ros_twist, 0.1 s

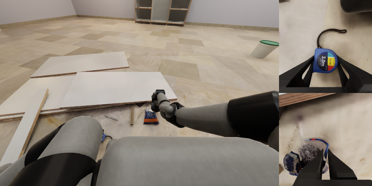R 517 -97 31, 5 0 -100, -3 -100 -1, 12. L 284 337 24, -4 -50 -86, -100 10 -1, 60. Base. Camera 63 59 738, 69 -1 -72, 1 -100 2

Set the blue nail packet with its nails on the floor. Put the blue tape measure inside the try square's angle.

right_twist: {linear: {x: -0.043, y: 0.016, z: 0.073}, angular: {x: -0.01, y: 0.10, z: -0.08}}
right_gripper: {position: 0.000}
left_twist: {linear: {x: 0.120, y: 0.041, z: 0.130}, angular: {x: 0.03, y: 0.00, z: 0.65}}
left_gripper: {position: 0.019}
cmd_vel: {linear: {x: 0.000, y: 0.000}, angular: {z: 0.00}}
